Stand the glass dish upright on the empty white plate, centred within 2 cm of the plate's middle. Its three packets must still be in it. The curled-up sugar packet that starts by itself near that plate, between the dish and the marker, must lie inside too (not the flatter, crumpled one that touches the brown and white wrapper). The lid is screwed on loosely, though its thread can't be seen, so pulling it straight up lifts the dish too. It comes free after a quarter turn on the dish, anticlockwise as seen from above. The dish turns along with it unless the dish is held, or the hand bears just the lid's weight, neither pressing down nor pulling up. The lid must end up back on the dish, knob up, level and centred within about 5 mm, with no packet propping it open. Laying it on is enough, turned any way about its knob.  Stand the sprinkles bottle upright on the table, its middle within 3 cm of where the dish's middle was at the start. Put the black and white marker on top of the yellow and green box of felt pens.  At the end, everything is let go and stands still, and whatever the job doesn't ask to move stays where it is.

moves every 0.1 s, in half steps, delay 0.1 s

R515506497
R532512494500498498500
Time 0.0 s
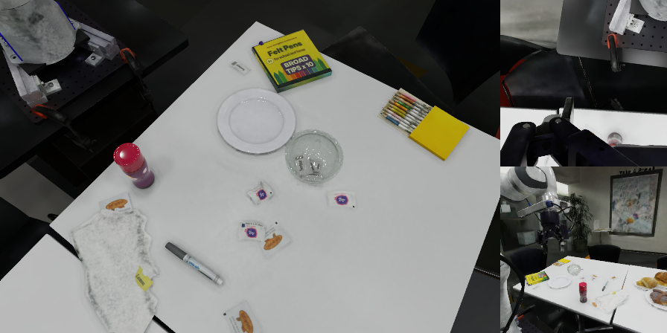C563 R401569358470595497559521578089e339496446

R574526484501496494500
R614540480502494492500
R646552474504492493500
R665558471505492493500
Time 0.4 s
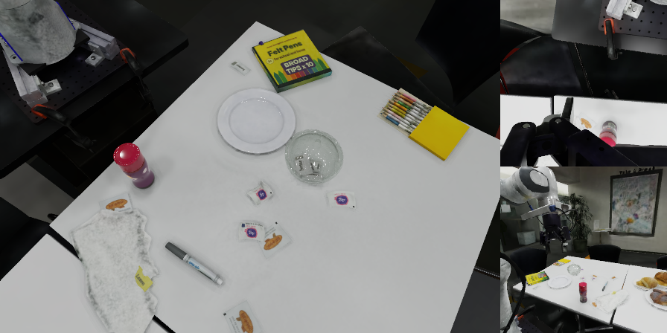C563 R410573356474596495557520580089e342492442

R676558467507494493500
R680558464507494493500
R681558462507494493500
R683560461507494493500
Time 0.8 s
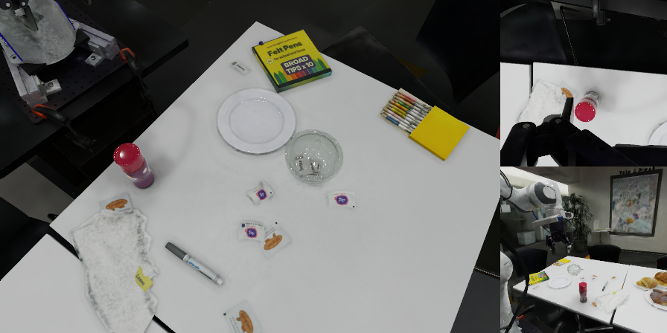C563 R433582352479598494553517583089e356483428

R683560461508494491500
R685560461510492492500
R685560463510492492500
R685562463508492491500
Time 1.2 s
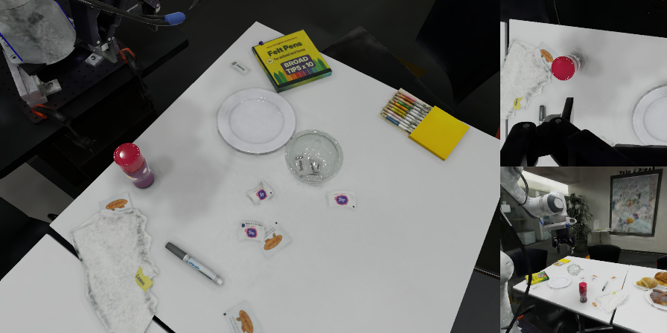C563 R458590347485599494549513586089e375479413

R687562461508492491500
R687564461508492489500
R689562462508494489500
R689564462508492489500
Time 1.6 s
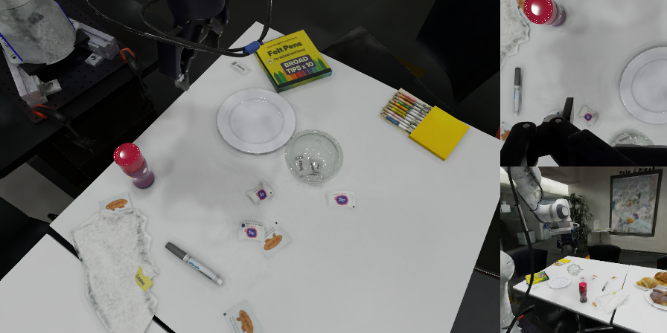C563 R482599342490599495544509589089e394483399

R689564462510492490500
R689564462510490490500
R687564459510490490500
R687566459508490489500
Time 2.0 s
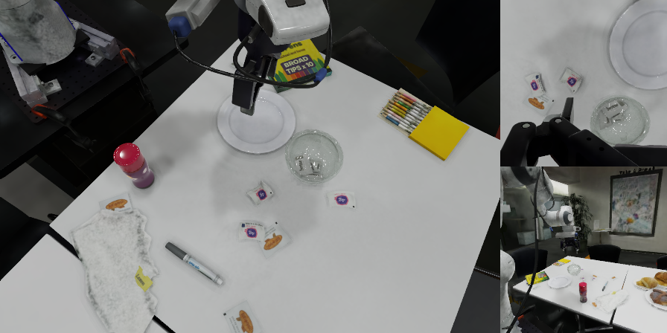C563 R506608337495600498540504591089e412492388

R666574463508492491500
R647582468507494495500
R609574477507494497500
R581560481504496501500
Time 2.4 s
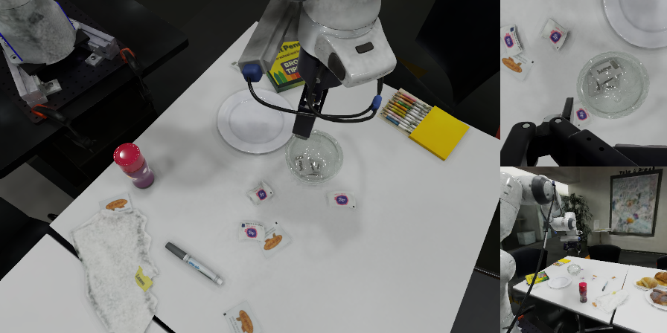C563 R528619333500600500537501593089e426506379

R550534485
R529510489
R514494493
R507488495
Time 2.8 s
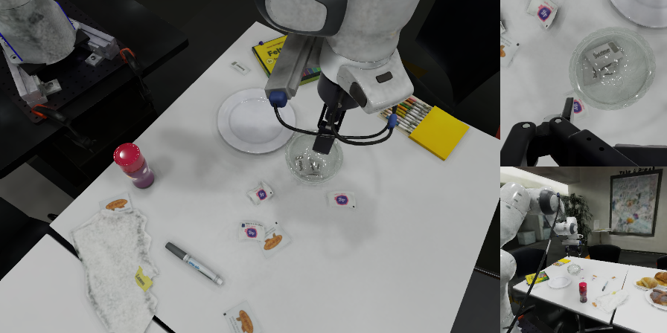C563 R535626332501600501537499593089e433515376

R503488496
R500492498
R500496498
hold
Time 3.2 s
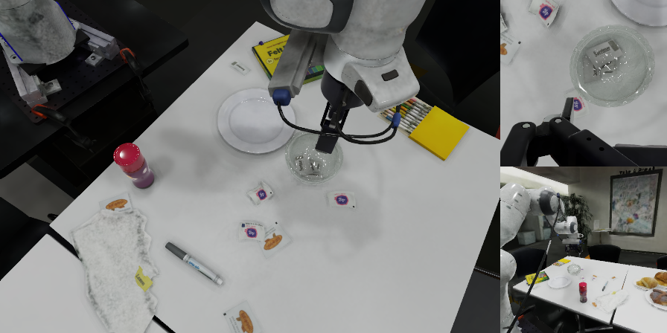C563 R536625331500600501537499593089e433516376

hold
hold
hold
hold
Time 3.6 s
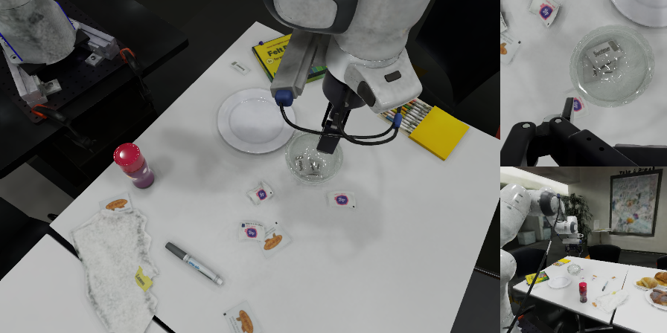C563 R536625331499600501536499593089e433516376

hold
hold
R495508503500500500478
R492520509500500500478
R487534514500500500460
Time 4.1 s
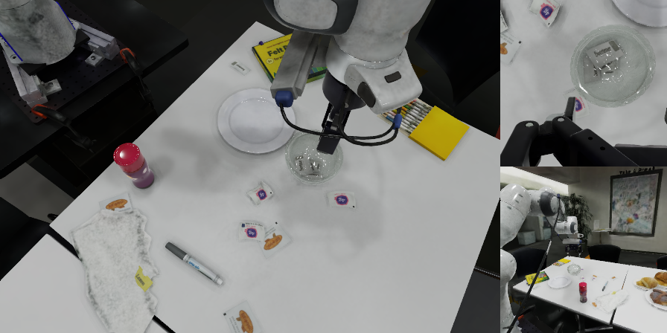C563 R536625331499600501536499593081e434517376

R485544515500500498462
R487546516500500498472
R492534511499502496481
R497528505499502496491
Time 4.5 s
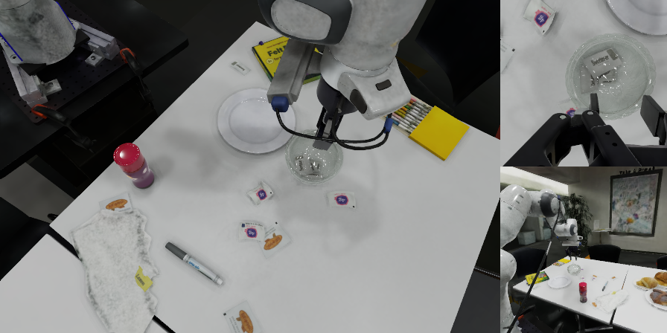C563 R534630333497600502536499593042e434518376

R500524502497502495500
R500522502497502495500
R500524500497502495500
R500520500497502495500
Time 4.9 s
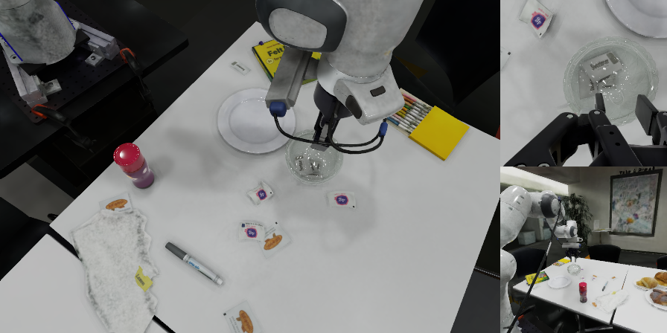C563 R533633334497600503535499594037e435519376

R502522500497502493500
R502522500497502493500
R502518500497502495500
R500514500
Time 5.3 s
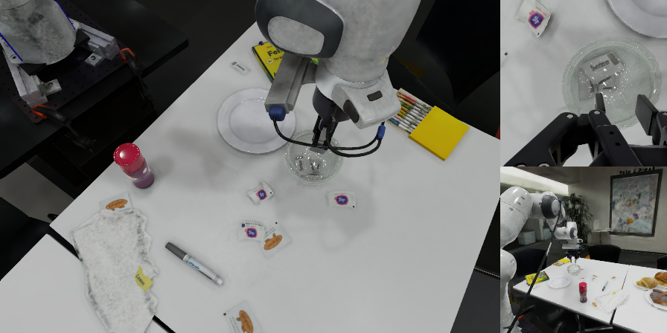C563 R534636334497600503535499594037e435520375

R500508500
R502506500497502495500
R502504498497502495500
R502504498497502495500
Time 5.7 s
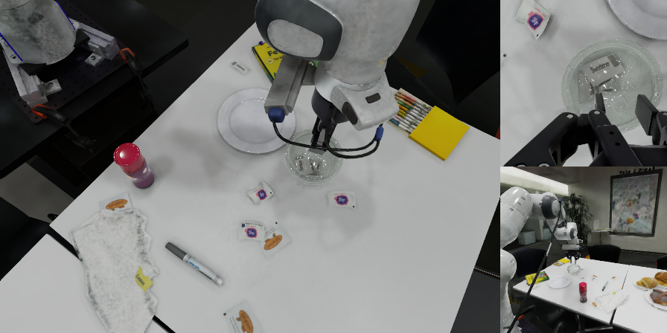C563 R533637334497600503535499594037e436520375

R500504500
hold
R498500502
R496496501
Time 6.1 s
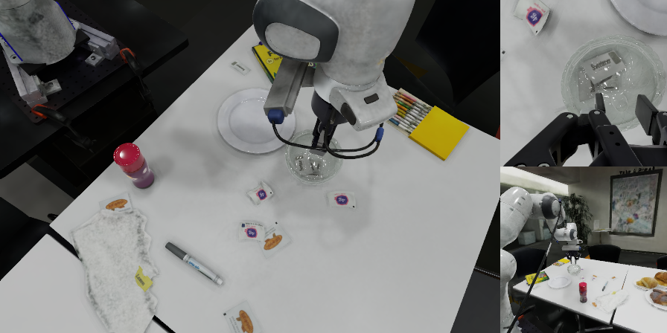C563 R534638334499600501536499593037e435520375

R498494502
R498494502
R498494502
R498494502
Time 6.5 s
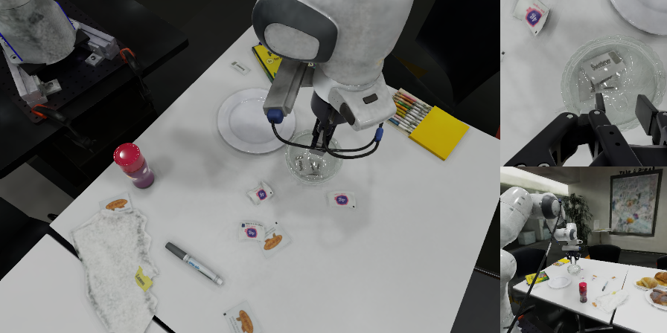C563 R534638334499600501536499593037e435520375

R498496502
hold
hold
hold
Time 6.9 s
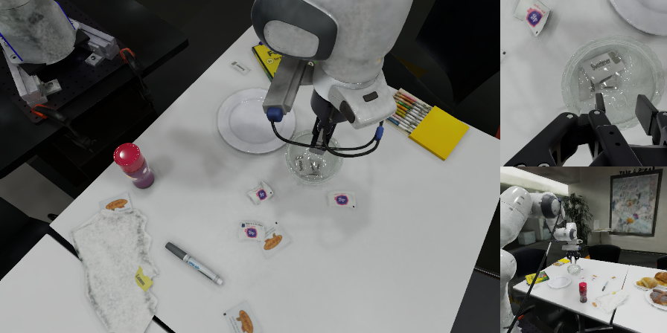C563 R534637334499600501536499593037e435519376

R498502500500500500463
R500500500500500500462
R500500500500500500466
R500500500500500500476
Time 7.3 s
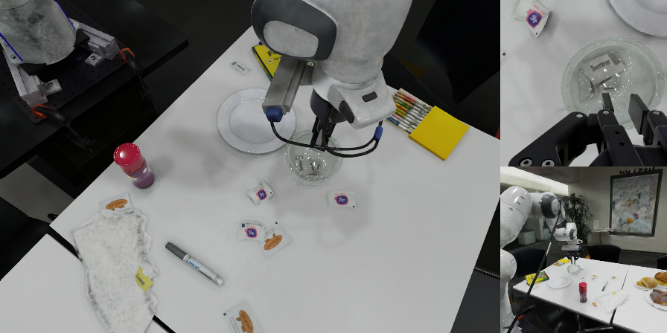C563 R534637334499600501536499593020e435519376

R500500500500500500486
R500500500500500500486
R500500500500500500486
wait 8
R500494500500504500490
R500486500500510500490
R500468500500522500490
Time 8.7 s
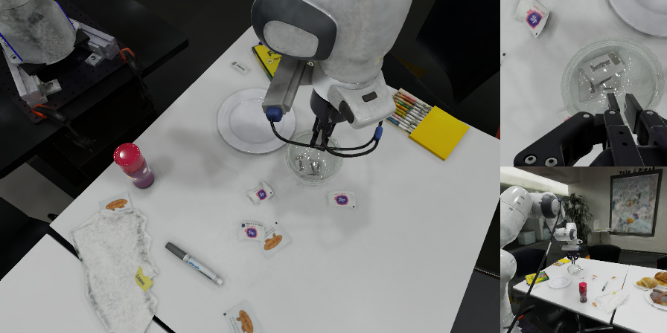C563 R534637334499600501537499593015e435519376

R500448500500534500490
R492436509500550500490
R482428519502562500490
R465440542504578501490
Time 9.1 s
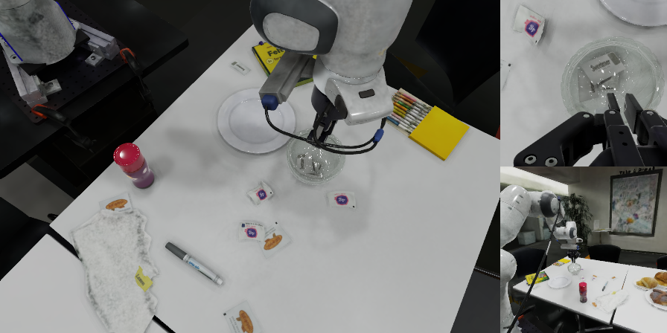C563 R534634333500600500553500585015e434517377

R452454560504590501490
R439468574504600501490
R434476579502604498490
R434480579503606496490
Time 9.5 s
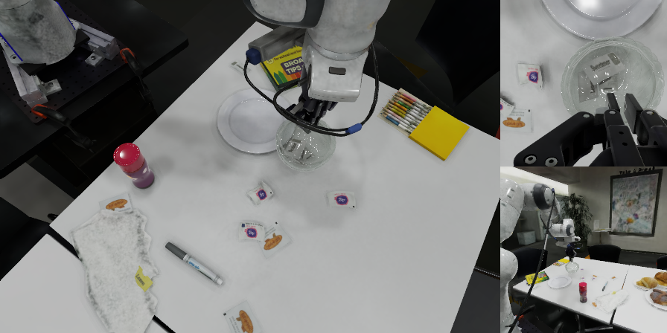C563 R528629340498600500584501554015e431509382

R432480576501608494490
R432478574501608494490
R432478574501610494490
R434476577501610494490
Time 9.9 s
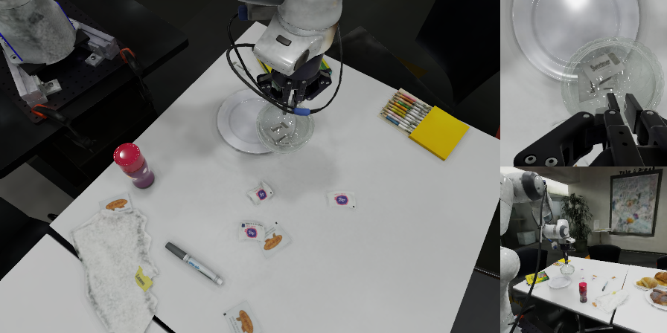C563 R518630350498600499600502503015e426501390

R434476577501610494490
R441482570502604492490
R449490563504600493490
R467506542504586493490
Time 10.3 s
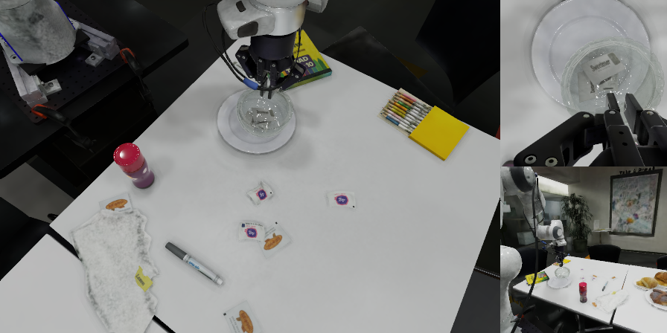C563 R508630360498600499587501451015e421495397

R483520525503576495490
R500520512501556494490
R509518504501540494490
R518508500501524494490
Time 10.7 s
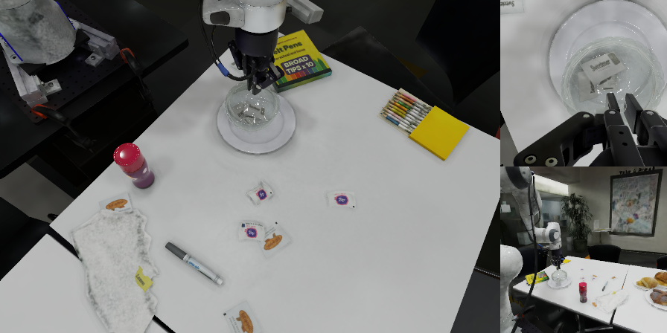C563 R502633365498600499565500424015e419493399

R523502498503514495490
R525496499503508495490
R525494499503506495490
R525494499503504495490
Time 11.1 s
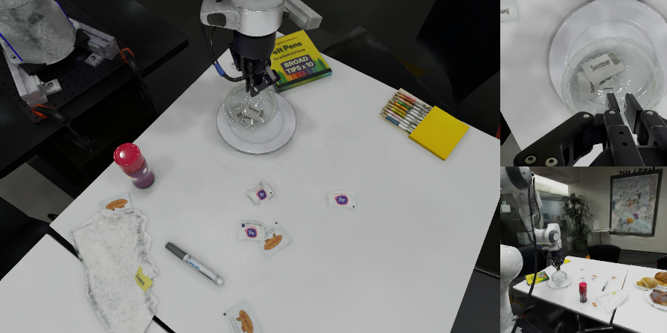C563 R502635365499600499560500420015e419493399

R525494499501504494490
R523494498
R519496498
R513498498
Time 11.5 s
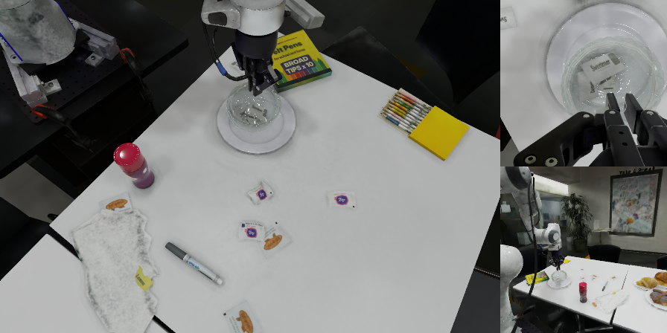C563 R503634365501600499558499418015e419494400

R507502497
R502502498
hold
hold
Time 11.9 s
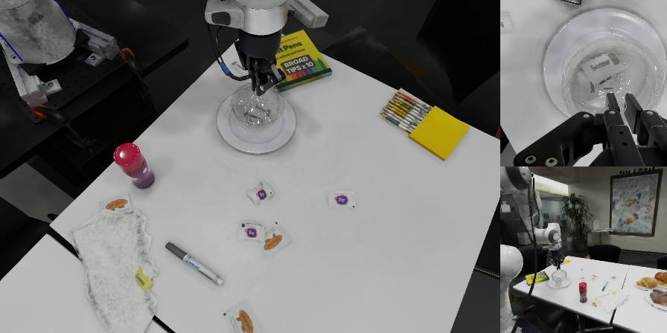C563 R505634365501600499557498418015e420494400

hold
hold
hold
R498502500
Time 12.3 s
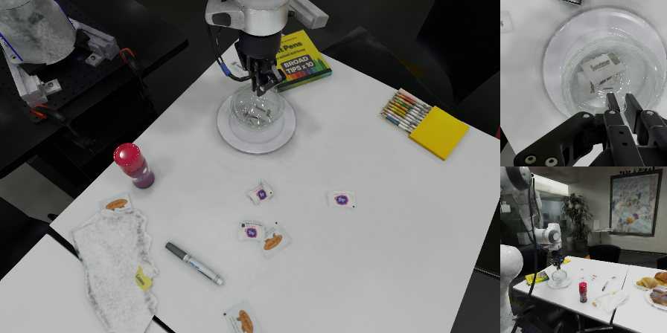C563 R505634365501600499558498419015e420494400

R498506500
R498508500
R498512500
R498512500
R500512500
R502510498
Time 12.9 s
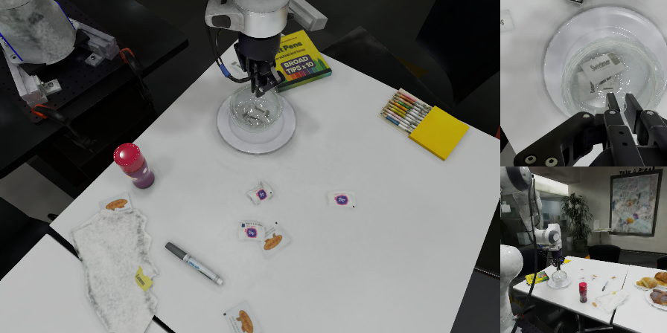C563 R504635365501600499558499419015e421495400

R502510498
R502508498
R504506499
R504504499
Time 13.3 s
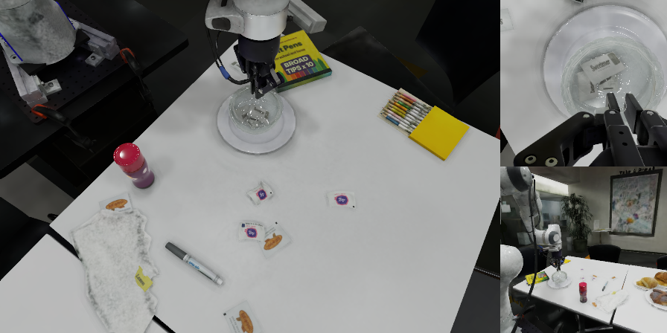C563 R504636365500600499558499419015e421495400

R504502499
hold
hold
hold
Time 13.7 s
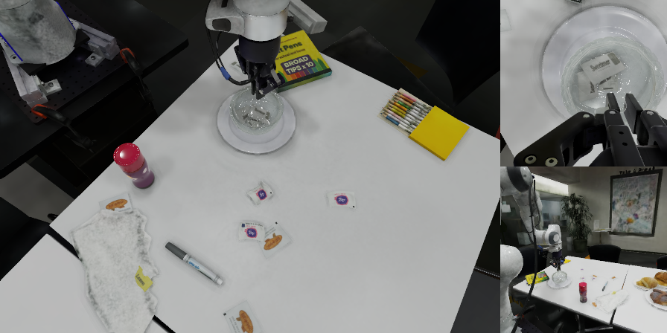C563 R505636365501600499558499419015e422495400

hold
hold
R500500502502500500514
R500500502502500500509
R500500502502500500509
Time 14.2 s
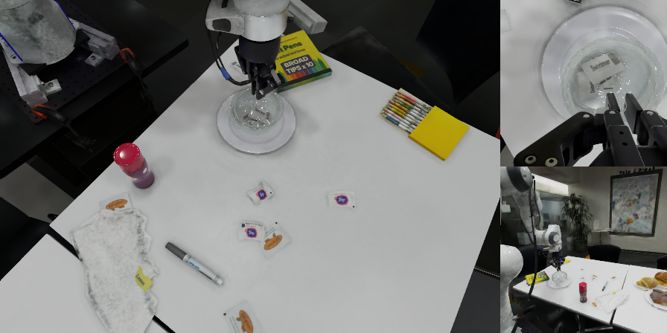C563 R505636365501600499558499419019e422495399

R496502501
R491506502
R490506500
R489506502
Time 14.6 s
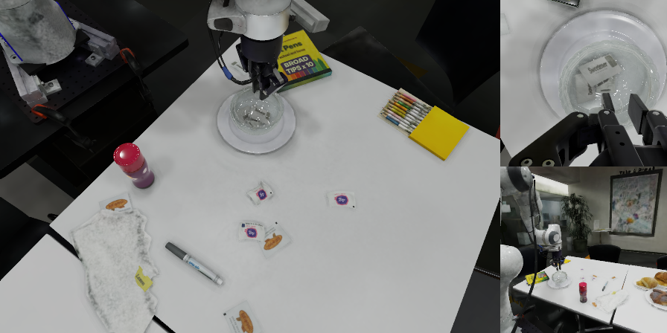C563 R506636365502600499558498419023e422495399

R491504502
R491504502
R493502503
R495502503
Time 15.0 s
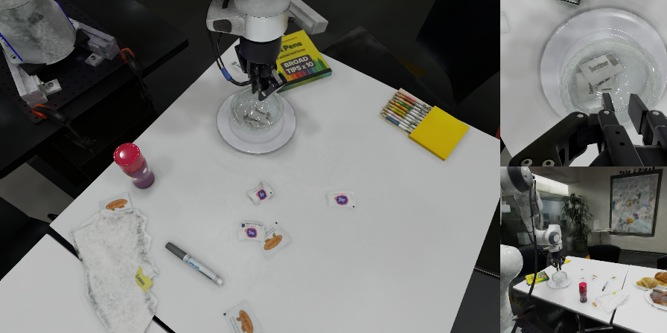C563 R505637364502600500558499419023e422495399

hold
hold
hold
hold
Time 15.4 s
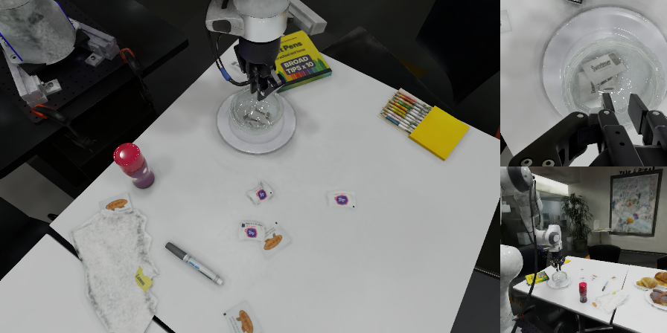C563 R505637365501600500558499419023e422495399

R500498500500500500477
R500498500500500500477
R500498500500500500480
R500498500500500500486
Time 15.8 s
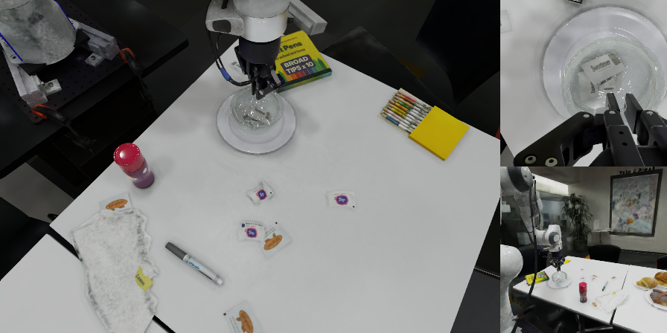C563 R505637365501600500558499419015e422495399

R500498500500500500486
R500498500500500500486
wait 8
Re500498502
R500498500500496500490e500498502
R500498500500490500490e500498502
R500498500498484500490e500498502
R500498500498478500490e500498502
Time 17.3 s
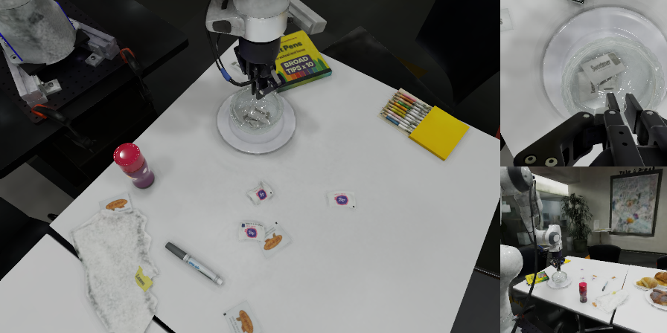C563 R505637365501600500560500420015e422495399

R500498500498472500490e500500502
R500498500498466500490e500500502
R500498500498462500490e500500502
R500498500498456500490e500500502
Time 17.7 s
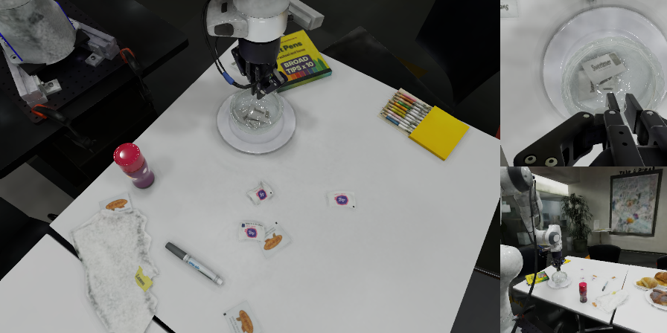C563 R505637365501600500571500429015e422495399

R500498500498452500490e500500502
R500498500498446500490e500500502
R500498500498442500490e500500502
R500498500498440500490e500500502
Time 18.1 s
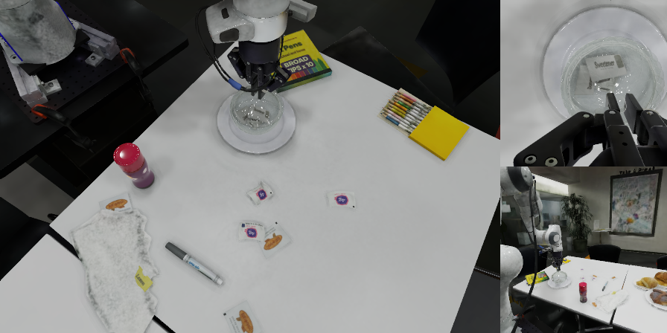C563 R505637365501600501586500449015e422495399

R500498500498436500490e500498502
R500498500498434500490e500500502
R500498500498430500490e500500502
R500498500498428500490e500500502
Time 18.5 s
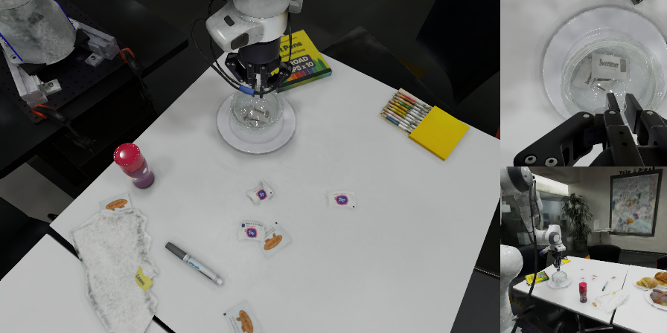C563 R505637365501600501598499478015e422495399

R500498500498426500490e500500502
R500498500498424500490e500498502
R500498500498424500490e500500502
R500498500498422500490e500498502
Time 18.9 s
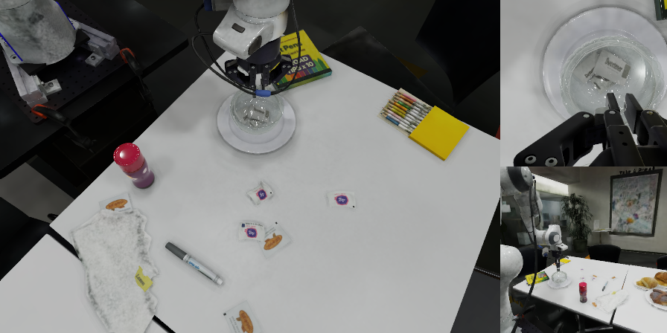C563 R504637365501600502599499516015e422495399

R500498500498422500490e500498502
R500498500498422500490e500498502
R500498500498422500490e500498502
R500498500498422500490e500498502
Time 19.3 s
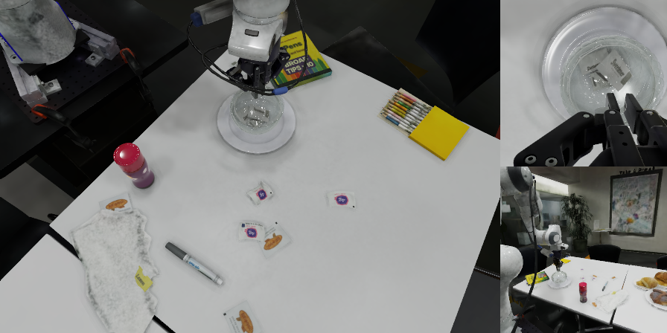C563 R504637365500600502585499552015e422495399

R500498500498424500490e500498502
R500498500498426500490e500498502
R500498498498426500490e500498502
R500498498498428500490e500498502
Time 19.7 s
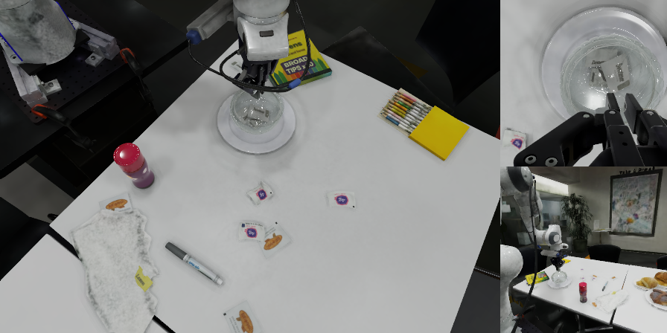C563 R504637365499600502559499581015e422495399

R500498498498430500490e500498502
R500498498498434500490e500498502
R500498498498436500490e500498502
R500498498498440500490e500500502
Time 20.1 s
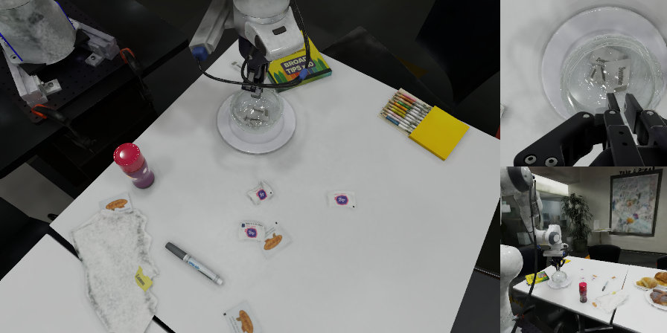C563 R504637365499600502528498596015e422495399

R500498498498444500490e500500502
R500498498498448498490e500500502
R502498498498452498490e500500502
R502498498498456498490e500500502
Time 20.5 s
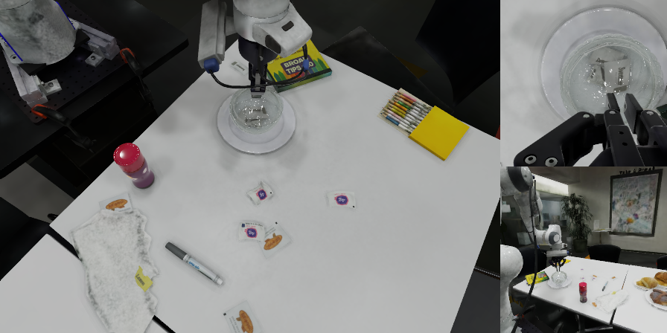C563 R504637365498600502500498600015e422495399

R502498498498462498490e500500502
R502498498498468498490e500500502
R502498498498474498490e500500502
R503498496498480500490e500500502
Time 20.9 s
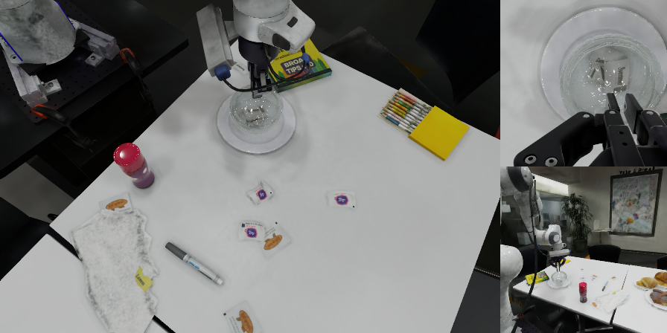C563 R503637365498600502481498598015e422495399

R503498496498486500490e500500502
R503498496498490500490e500500502
R503498496498494498490
R503498496
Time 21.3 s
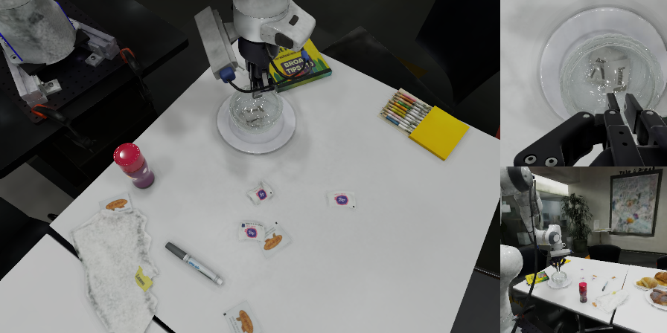C563 R503637365498600502474497597015e422495399

R503498496
R503498496
R503498496
R503498496
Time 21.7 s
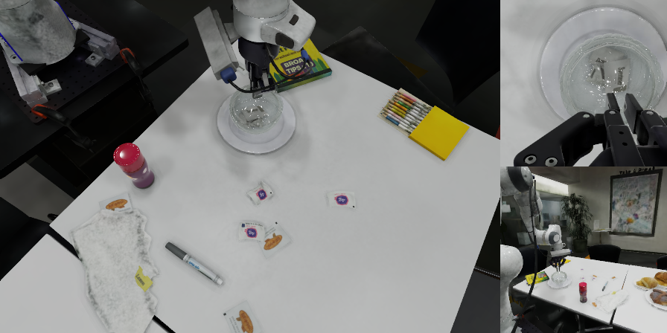C563 R503637365498600502473497596015e422495399

R503498496
R503500496
hold
hold
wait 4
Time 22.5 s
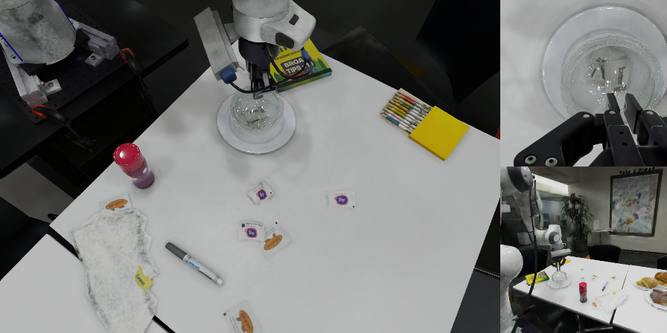C563 R504637365499600502473498596015e422495399

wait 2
R498498502
R497494504
R493488503
R491482504
R491474504
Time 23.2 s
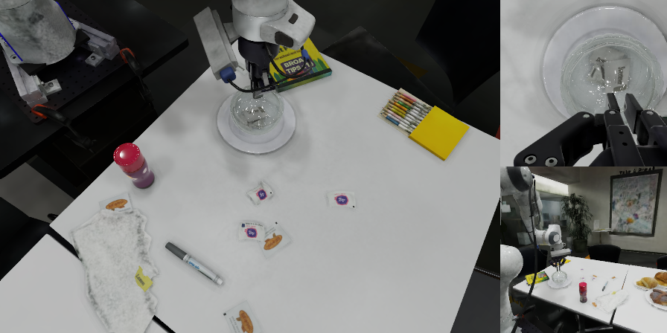C563 R504636365499600501473499596015e421495399

R491466504
R491468504
R491470504
R489480504
